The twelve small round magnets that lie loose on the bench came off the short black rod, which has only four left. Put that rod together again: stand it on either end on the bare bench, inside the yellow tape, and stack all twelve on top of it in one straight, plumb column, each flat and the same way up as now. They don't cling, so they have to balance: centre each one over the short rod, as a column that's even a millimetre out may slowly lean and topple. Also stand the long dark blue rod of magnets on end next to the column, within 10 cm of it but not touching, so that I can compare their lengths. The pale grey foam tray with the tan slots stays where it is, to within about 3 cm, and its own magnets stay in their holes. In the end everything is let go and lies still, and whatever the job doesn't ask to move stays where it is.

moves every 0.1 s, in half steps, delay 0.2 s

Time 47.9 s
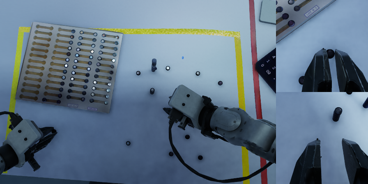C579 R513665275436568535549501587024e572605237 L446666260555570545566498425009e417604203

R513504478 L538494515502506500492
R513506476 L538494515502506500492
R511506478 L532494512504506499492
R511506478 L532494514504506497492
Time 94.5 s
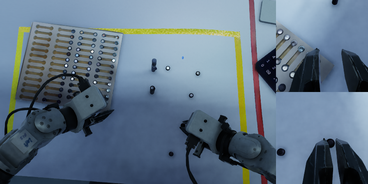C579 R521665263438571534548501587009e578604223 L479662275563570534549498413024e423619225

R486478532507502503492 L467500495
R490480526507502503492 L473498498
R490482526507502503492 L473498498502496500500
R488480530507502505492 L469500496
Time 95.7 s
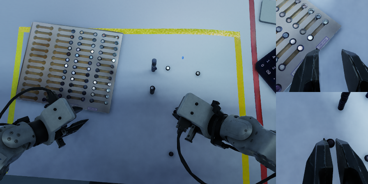C579 R517662270438571533548502588009e575606229 L463664269562569537553497415024e418610214

R488476530509502505492 L463504493
R488476530507502505492 L462502491
R488476530507502505492 L463502493
R486476530507500505492 L461502493502496502500
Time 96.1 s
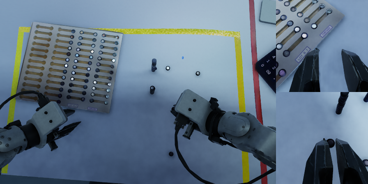C579 R516661272438571533549502587009e575607230 L459664268562569538555497416024e417608212

R486476530508500503492 L461502493
R488476528508502503492 L469500496
R490478526509502505492e497508505 L469500498
R490476526507502505492e496508503 L467502493498496502500
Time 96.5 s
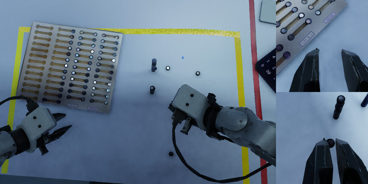C579 R514661274438571532548502588009e574607232 L453665266561569539556498417024e417607210

R490476530509502505492 L460504490
R492476529510502503492 L460504491
R492476529510500503492 L461502493500496502500
R490476530510500503492 L460504491
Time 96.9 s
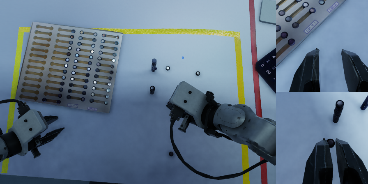C579 R513660275437571532549504587009e573608232 L449666264561569540557498418024e417606208

R490476528510500503492 L464504489500494502500
R492478525509502505492 L469502494
R492478525509502505492 L473502494
R490476526509502505492 L473502494
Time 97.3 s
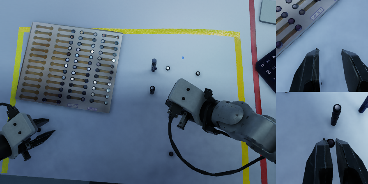C579 R513660276438571532548503587009e572609233 L444666263560569541558498418024e417605207

R487476524511500505492 L473504492
R489476524511500505492 L473504492
R489476524511500505492 L473504492498496502500
R489476524509502505492 L475504493
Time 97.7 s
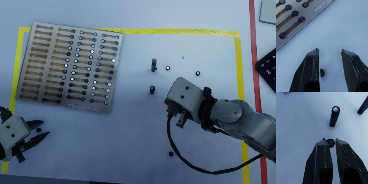C579 R512660277438571532548503587009e572609234 L440666262560569541558498419024e417606206

R489478522509502505492 L477504493
R491478523508502503492 L479504495
R489476524509500505492 L481502495
R491476521509502505492 L481502495500496502500
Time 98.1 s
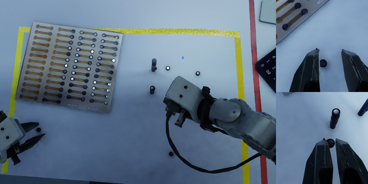C579 R511660277437571532548503588009e571609235 L437667261559569542559498419024e417606206

R491478521509502505492 L481502495
R489478520509502505492 L481502495
R489476520509500505492 L481502495
R489476522509500505492 L481502495
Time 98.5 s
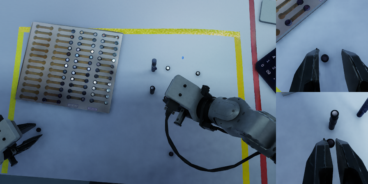C579 R511660278438571532548503588009e571609235 L435667261559569543559499419024e417606205

R489476522509500505492 L479502495498496500500
R491478521509502505492 L479502495
R491478520509502505492 L479502495
R491478520509502505492 L483502496
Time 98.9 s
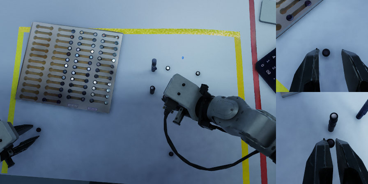C579 R511659279438571532548502588009e571610236 L434667260559569542559498420024e418607205

R491478520509502505492 L488500498
R491478520509500505492 L490500497
R492480515507500505492 L490500497
R495486511 L490500497
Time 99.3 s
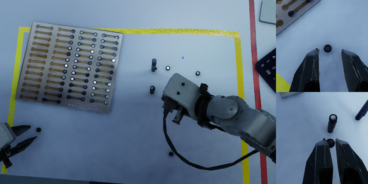C579 R510659279438571533548502587009e571610236 L432668259559568543560498420024e418607205

R497494507 L490502497
R499498504 L494500499
R500498502 L496500499
hold
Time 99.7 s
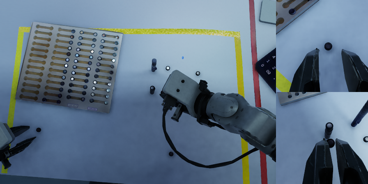C579 R509657281436569535549501587009e570609236 L432668259559569543560498420024e418607205

hold
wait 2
R494502503 L503504504
R490502503 L507508505
R489504506 L509512505
